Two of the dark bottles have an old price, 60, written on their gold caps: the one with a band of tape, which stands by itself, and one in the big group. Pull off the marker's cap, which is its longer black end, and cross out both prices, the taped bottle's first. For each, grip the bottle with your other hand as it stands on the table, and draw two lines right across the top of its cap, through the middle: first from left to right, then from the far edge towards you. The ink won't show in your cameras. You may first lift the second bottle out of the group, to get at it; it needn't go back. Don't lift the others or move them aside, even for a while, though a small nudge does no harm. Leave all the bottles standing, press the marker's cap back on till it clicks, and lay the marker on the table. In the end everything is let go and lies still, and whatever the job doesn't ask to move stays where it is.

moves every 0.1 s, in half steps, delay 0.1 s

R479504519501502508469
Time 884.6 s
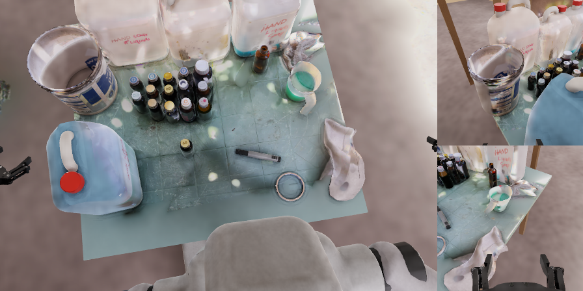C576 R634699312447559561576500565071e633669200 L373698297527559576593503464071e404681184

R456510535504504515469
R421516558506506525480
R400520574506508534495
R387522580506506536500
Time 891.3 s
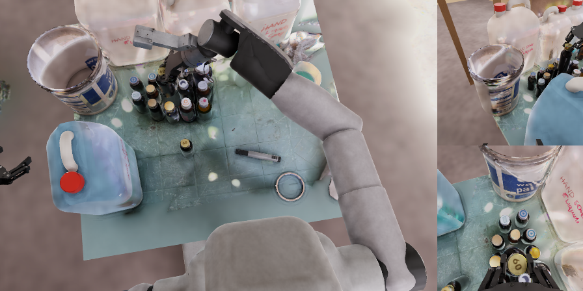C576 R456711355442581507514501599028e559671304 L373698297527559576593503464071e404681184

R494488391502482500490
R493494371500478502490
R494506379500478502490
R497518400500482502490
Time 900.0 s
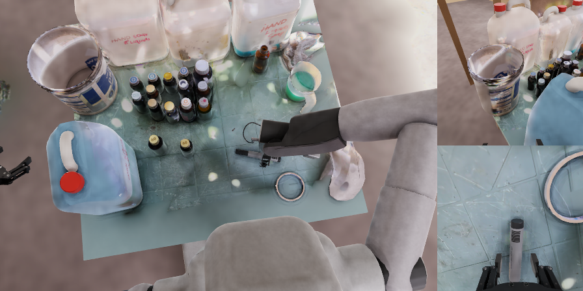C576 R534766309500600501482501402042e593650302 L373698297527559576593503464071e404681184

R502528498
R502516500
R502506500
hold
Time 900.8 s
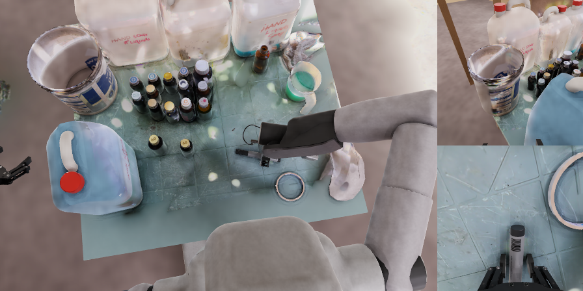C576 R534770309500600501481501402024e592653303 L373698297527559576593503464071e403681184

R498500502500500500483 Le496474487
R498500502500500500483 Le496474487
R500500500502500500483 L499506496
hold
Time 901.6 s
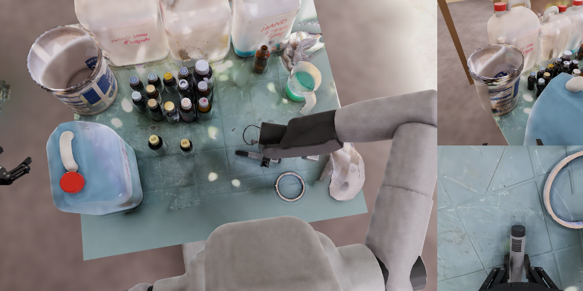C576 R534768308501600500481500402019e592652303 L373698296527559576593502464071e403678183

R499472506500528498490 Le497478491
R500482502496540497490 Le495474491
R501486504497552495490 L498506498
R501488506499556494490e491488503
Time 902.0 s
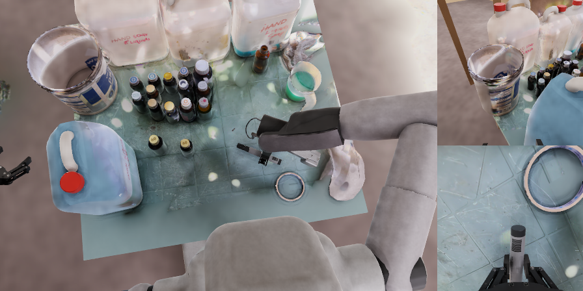C576 R534763307502600497457498410019e594650302 L373698296527559576593503464071e403676182

R503486509499554492490e489486502
R505486509497554491490 L496510477507498497468
R503486509497556493490 L490520452513494496468e533506451
R503486509497554493490 L481540411520488491479e561520429
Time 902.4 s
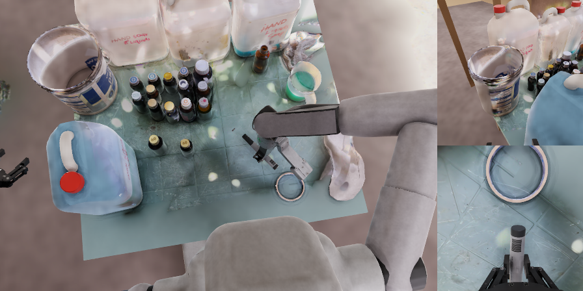C576 R533760307504600492423498436019e593648302 L372699294527556578594503465051e405677179

R501486506495554493490e511510498 L475552386524486488495
R489484506491554494490e511518498 L470558375529484487500
R473484502486554500490 L468556375529482487500
R465484502483554503490 L480556379529484487500e564514456
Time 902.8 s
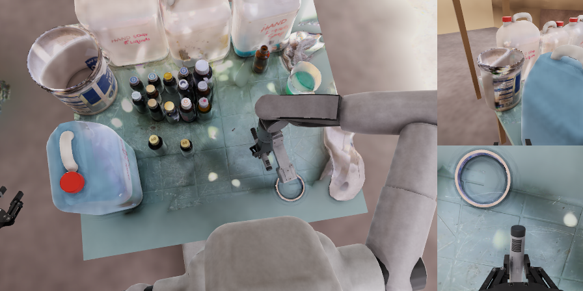C576 R531757307503599483404498472019e593649302 L368708272524538589596502473039e419684167

R461484502481552503490 L490558381527484486500e553502464
R461484504481552503490 L526566395512490488500
R461484504481552503490 L554560418506496489500
R462482500479552503490 L591548453499504494500e554470458
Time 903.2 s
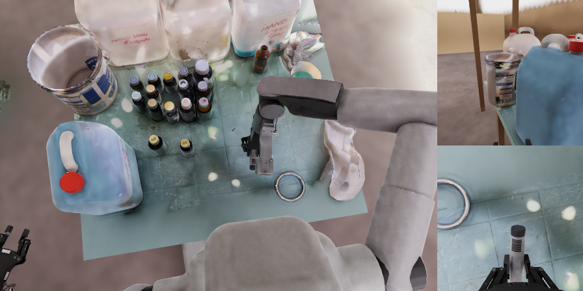C576 R522753307491595471401494513019e593651303 L370720251520522596598498480039e432687160

R462482500479552503490 L616546475489508494500
R461484502479552503490 L632540488485512495500
R462484500479554505490 L631536496484514497500e547444461
R464486500478550510490e535532488 L630532498484514497500e540440468
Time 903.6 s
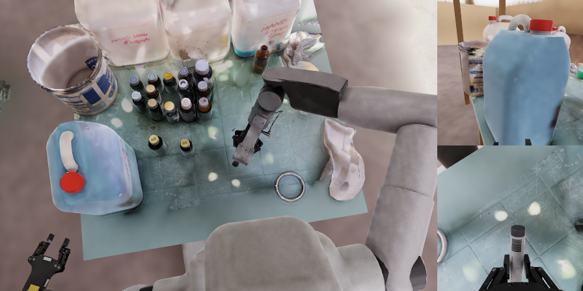C576 R512749307474589463414497551019e595654302 L394729247527527592596493474039e444681152

R466486496477546518490 L634536496483514495500
R473492493475542530490 L632532498485512495500
R481496493476534536490 L632532498487512496500
R487500494477532541490 L632532500487512496500
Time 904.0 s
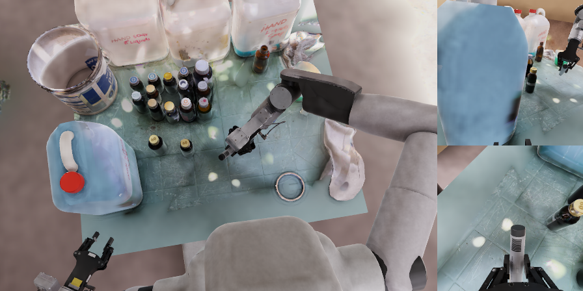C576 R504746308447576462436494577019e603661298 L421738247537537585593488465039e453673147

R487500496477532543490 L632530502485512495500
R490502496477530543490e542568456 L629530516486512498500e551496497
R489502496477530543490e532570457 L627530530490510498500e553512501
R487504494477532543490 L614524558498504502500
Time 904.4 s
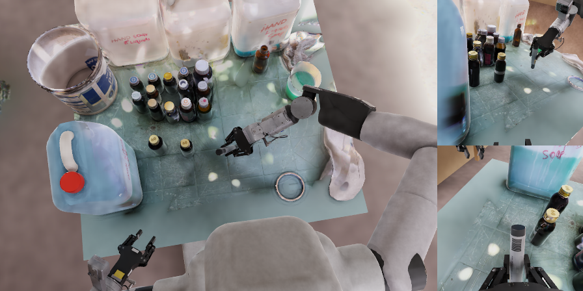C576 R500744308418548467458489590019e611673291 L449746249545546576589483457039e462671146

R487506492477530541490 L607524573499502504500
R487504492477528541490 L596522593505502505500
R487506492479526539490 L586520606509500508500e488568524
R491508490483518528490 L578518613509498508500e476578532
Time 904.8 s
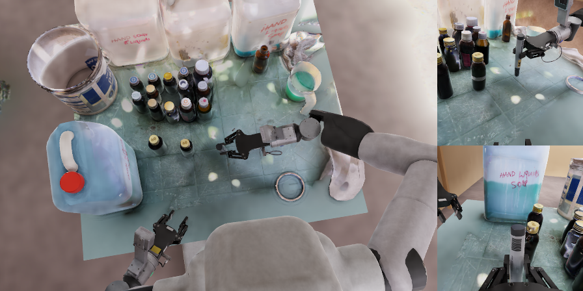C576 R497743309403515483482494598019e613684285 L469753264544550575589488456039e467681149

R493508491489512518490e494542477 L581518609509500508500
R494504497494508511490e495532481 L577520610509498508500
R497510493495504507490 L575520608509498506500e493590566
R499514496 L559514585507498505500e478568555
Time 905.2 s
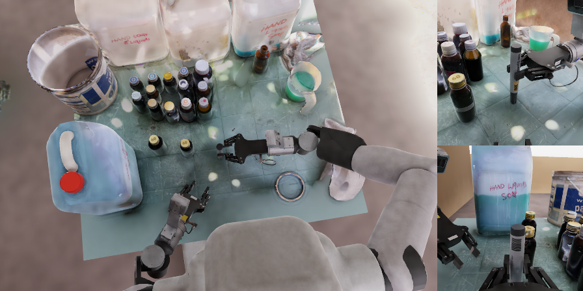C576 R496744308400502491491499600019e611692281 L484758287539549578590497456039e466698158

R499518496 L543512558503500505500
R498518498 L520508526
R498518498 L505502507
R499510496 L497504495e476498498
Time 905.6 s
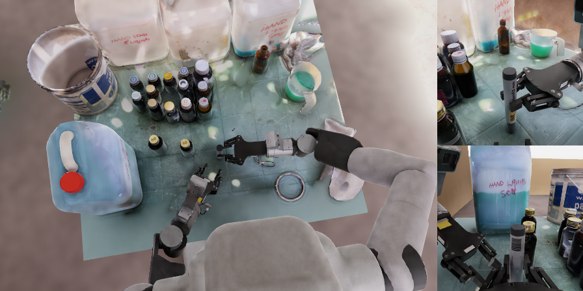C576 R496747309400500492492500600019e610695280 L492760298538548579590501456039e464707166

R501508494 L497504495e476498498
R503508494 L501504494
R503508494
R503508494
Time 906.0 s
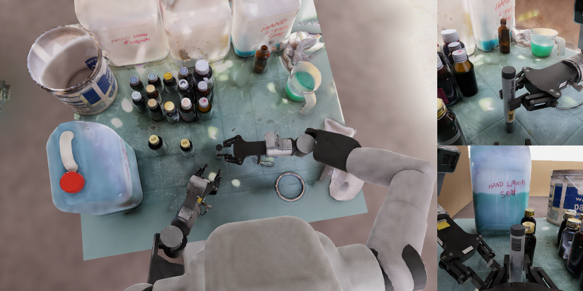C576 R496747309400500492492500600019e609695281 L491760297538548579590501457039e462707166

R503508494
R503508494
R503508494
R503508494
R503508494
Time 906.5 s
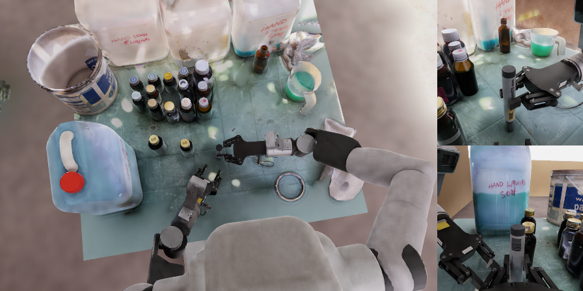C576 R496747309400500492492500600019e609695281 L491760297538548579590500457039e462707167

R503508494
R503506496 L507508519
R502504498 L514518537
R500502498 L515518545
R500500498 L515518545e485534542
L514516539e477528539
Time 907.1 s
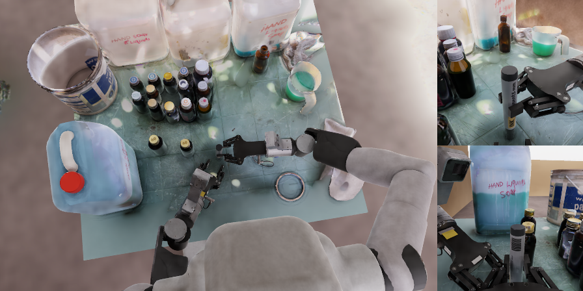C576 R495747309400500492492500600019e609695281 L494764303538548579590500457039e463712172

L515514533
L513514529
L511512528
L507506517502502500462e491512519
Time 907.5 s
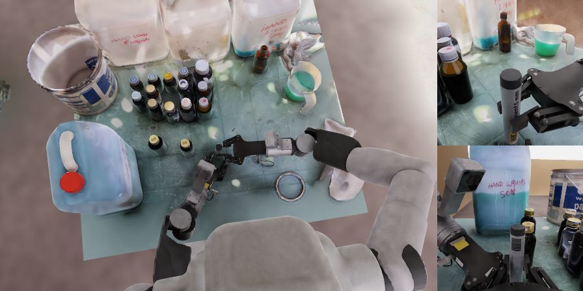C576 R495747309400500492492500600019e609695281 L497768309538548579590500457039e460716178

L503500509502502500462e486504510
L499498504502500500476
L499498504500500500485
L500498502500500500485
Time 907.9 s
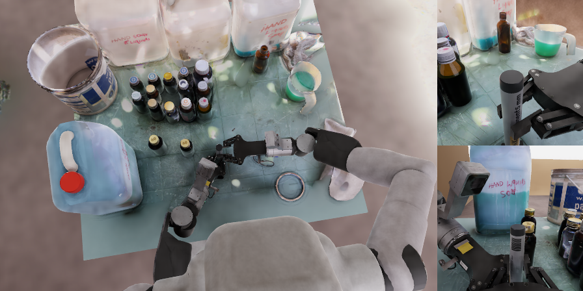C576 R496747309400500492492500600019e609695281 L497768310538548579590500456016e459717180

L500498502500500500485
R500492498
R500484498
R498480500
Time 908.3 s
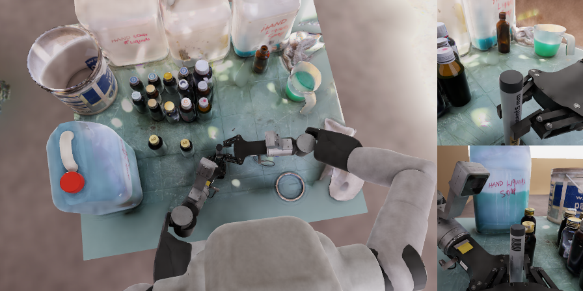C576 R496747309400501492492500600019e610694281 L498768310539548579590500456016e459717180

R496476499 L496500501
R496464497 L496504501e481500503
R496452497 L494506499e479500505
R495440495501500506490 L490512498
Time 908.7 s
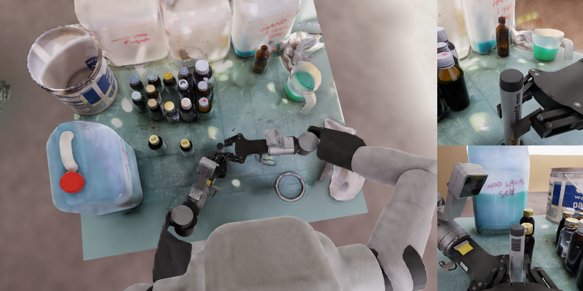C576 R496744309400503492492501600019e612692280 L498767311539547579590499456016e458717180

R494440497e522486490 L492510499
R498466500e514496490
R499482506
R500496502
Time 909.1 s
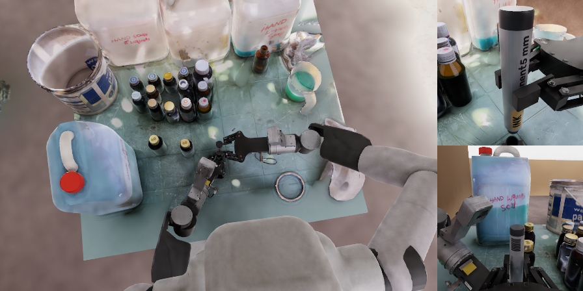C576 R496736308400501492492500600019e616689279 L497768311538548579590500456016e457717181

R500496502
R500496502
R499494504
R500496502
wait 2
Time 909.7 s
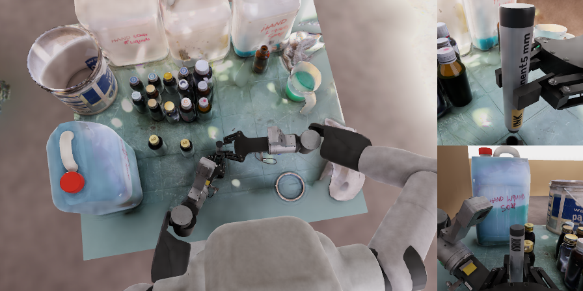C576 R496735308400500492492500600019e616689279 L497768311538548579590500456016e457717181

hold
L500500500500500500530
L500500500500500500530
L500500500500500500524
L502500500500500500506
hold
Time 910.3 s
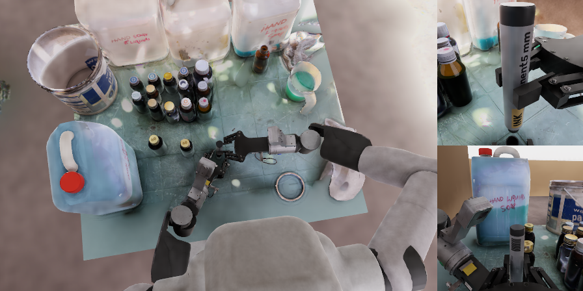C576 R496735308400500492492500600019e616689279 L497768311538548579590500456044e457717181

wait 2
R491482503
R485464504
R473436506 L491486482
R464422508502502500490 L482472462
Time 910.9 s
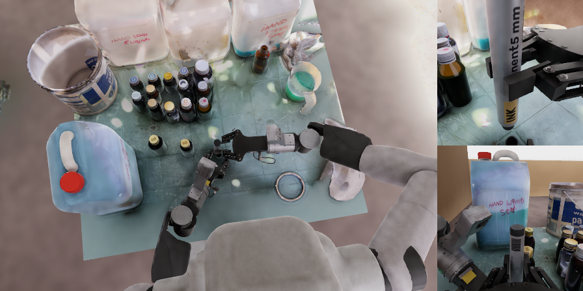C576 R493731309400500492492501600019e616688279 L497768310538548579590500456045e457717180

R445430511504512503490 L472452459504494499526
R431448513502520500490e488518502 L469436466507490497526
R416472506500524500490e469540501 L459436479513482494516
R407486509499532504490 L447446487519474495500
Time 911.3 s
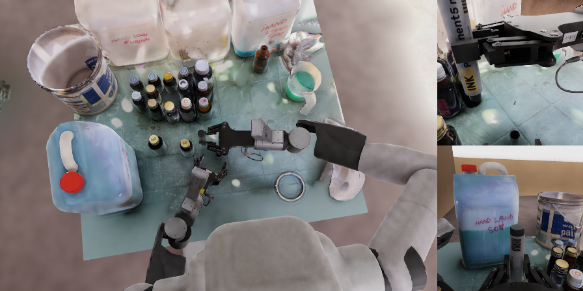C576 R482719313400501505505499600019e615688281 L492757304535543583592501461069e456711171

R425498499500524502490 L424482483524466492500
R446498493498514502490 L402508479526462490500
R474500500500508500490 L415538477511476496500
R489498494 L438542483502492498500e478498500
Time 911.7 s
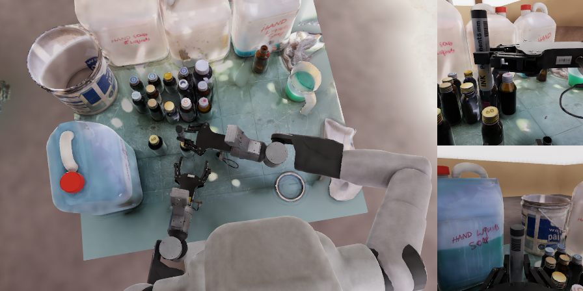C576 R469718314402500522522500598019e608695282 L476752302516526595599500483070e460705165

L467522492e475500502
L488508498
hold
hold
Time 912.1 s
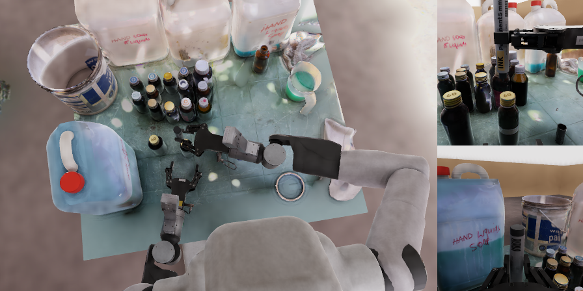C576 R468718314402500522522500598019e607695282 L470757300514525596599500485070e457706166

R498504500 L500504526
R496508501 L499510553
R495510503 L504512561
R496510501 L507510556
R498508500 L510510550
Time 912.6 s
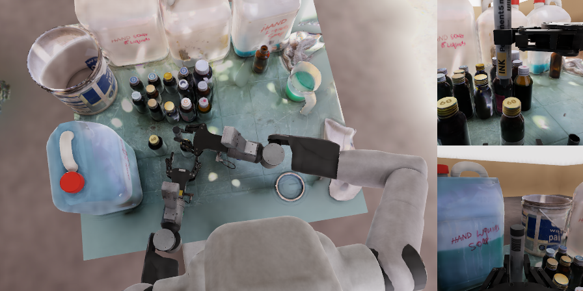C576 R468719314402500522522499598019e606696282 L470759310514525596599500486070e458711172

R500506498 L510510546
R500504498 L506506525
R500504498 L503502509e488504508
R500504498 Le488500502
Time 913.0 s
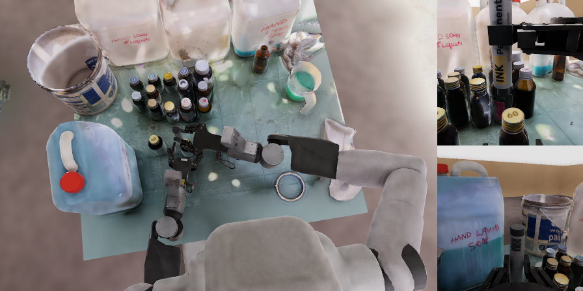C576 R468719314402500522522499598019e606696282 L471760317514524596599500486070e459716178

R500504498
hold
hold
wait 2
L502500500500500500460
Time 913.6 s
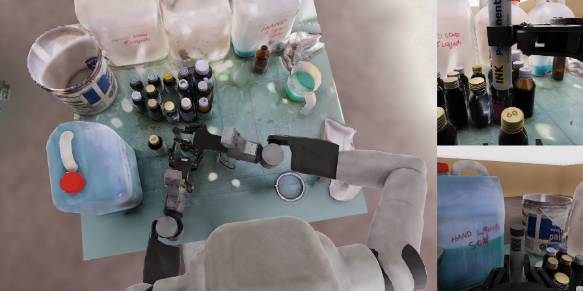C576 R468720314402500522522499598019e606696282 L471760317514525596599500485070e457716178

L500500500500500500460
L500500500500500500460
L500500500500500500460
L500500500500500500460
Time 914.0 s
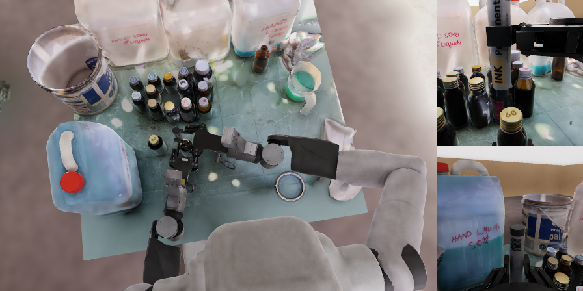C576 R468720314402500522522499598019e606696282 L471760317514525596599500485043e457716178

L500500500500500500460
L500502500
L500504500
hold
hold
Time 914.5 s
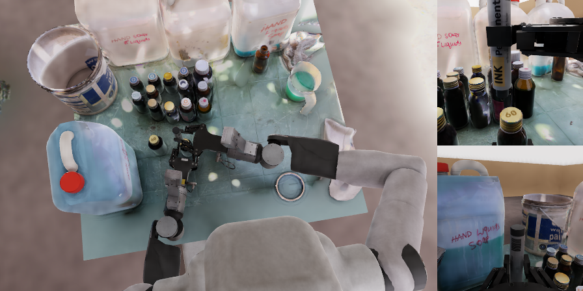C576 R468720314402500522522499598019e606696282 L471760317514524596599500485043e457716178

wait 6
R500514502
R500528502
R500528502
R500520500
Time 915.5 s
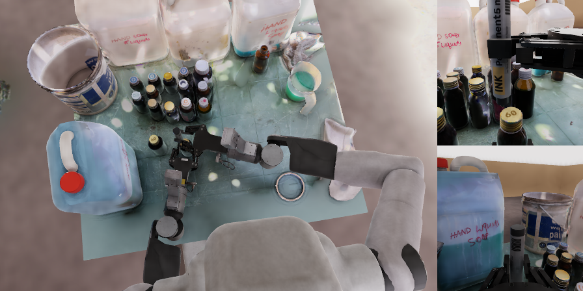C576 R468723314402500522522499598019e605697282 L471760317514524596599500485043e457716178

R500514500
R500514500
R500508500
R500506500
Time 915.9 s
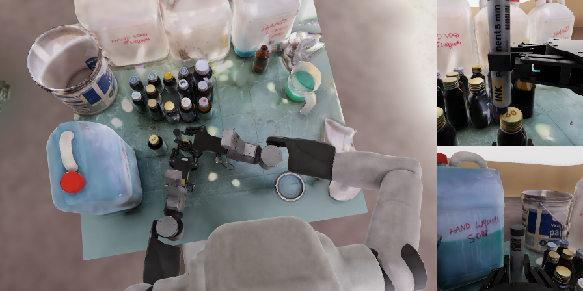C576 R467725315402499522522499598019e604698281 L471760317514524596599500485043e457716178

R500506500
R502506500
R502506500
R500504500
R500504500
R502504500
R508504501
R514504500
R520504503
R522504504
R522504504
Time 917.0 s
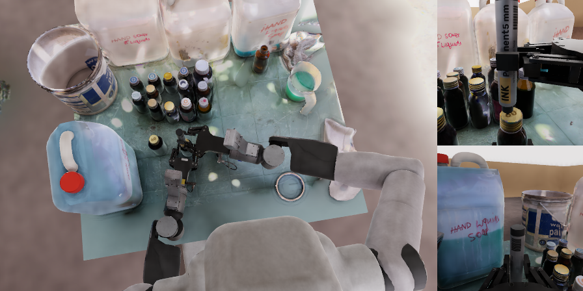C576 R470725315402499521521499598019e606698281 L471760317514524596599500485043e457716178

R520504503
R519504505
R519502505
R513502504
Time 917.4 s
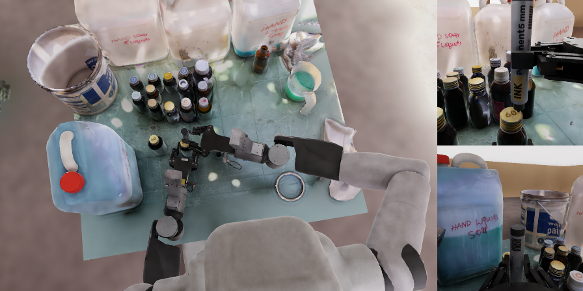C576 R473725315402499521521499598019e608696280 L471760317514524596599500485043e457716178

R508504503
R502488500
R500472502
R491470507
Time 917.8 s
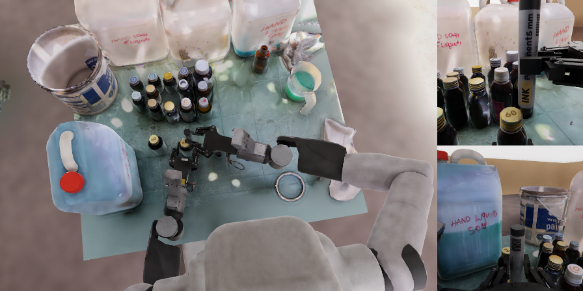C576 R474726315402501521521500598019e609696280 L471760317514524596599500485043e457716178

R482476513
R475484514e481514503
R475488516e480516501
R486496510
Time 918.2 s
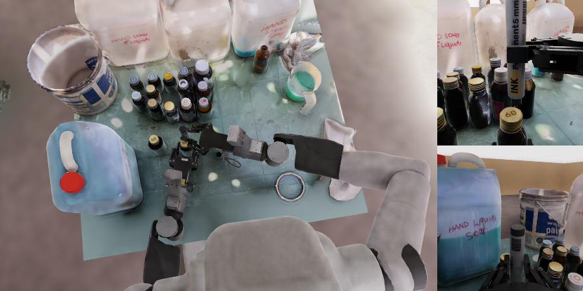C576 R471724316402501521521500598019e608696280 L471760317514524596599500485043e457716178

R495502503
R499504504
R498504502
R500504502
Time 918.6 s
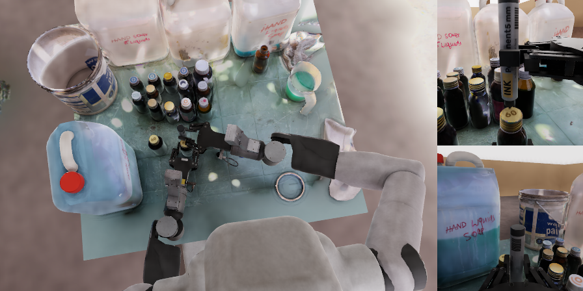C576 R470725317402500522522499598019e606698280 L471760317514524596599500485043e457716178

hold
hold
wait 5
R501502496
R502502490
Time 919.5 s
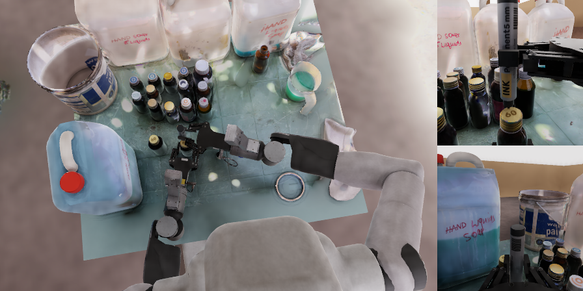C576 R470725317402500522522499598019e606698280 L471760317514524596599500485043e457716178

R503502484
R503502480
R503502480
R503502482
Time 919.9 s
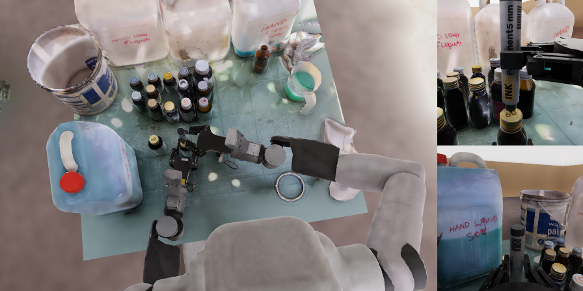C576 R470725315402499522522499598019e606699280 L471760317514524596599500485043e457716178

R503502482
R503502482
R502502488
R501502494
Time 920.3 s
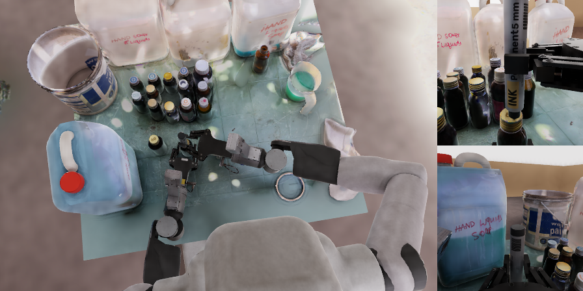C576 R471725312402499522522499598019e607699279 L471760317514524596599500485043e457716178

hold
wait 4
R500486500
R500472500
R491458503500498502490 L500502498500500500529
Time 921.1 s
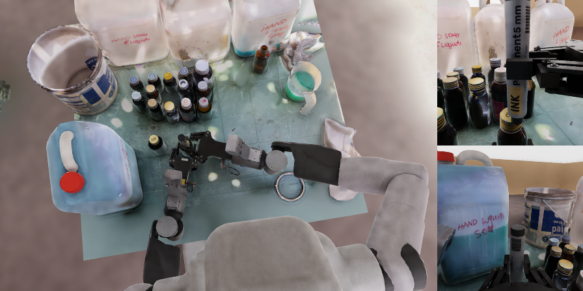C576 R471725311402502521521500598019e608698279 L471760317514524596599500485043e457716178

R481448503 L500502498500500500529
R459450501503496505490 L496492473500500500524
R438454496501492506490 L493476448500500500507
R424462507501490506490e440524520 L474472427500494500495e485448435
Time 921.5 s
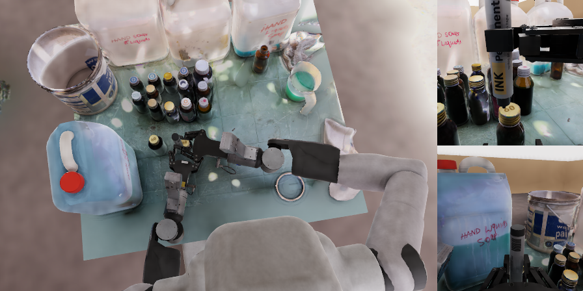C576 R466720309402502519519501598019e605698281 L471760313514525596599500485070e457714175

R417470522503490505490e428526520 L461468418502488500494
R423480536501492504490 L435480442500478502500
R429486539501492504490 L410490470498466500500
R447486538 L415494498500468500500
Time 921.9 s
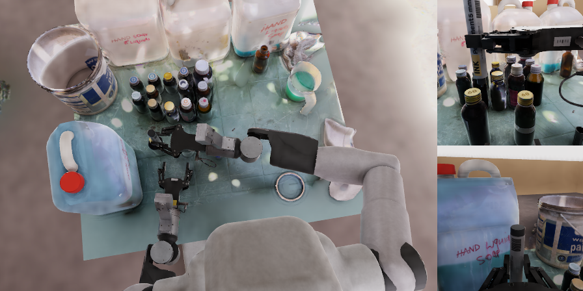C576 R451719312401502511511501599019e593702285 L460756300502526597600500498065e456705165

R463484528 L433498511502476500500
R481482517 L463496512502488500500
R492480509 L489494506
R497480508 L497494504
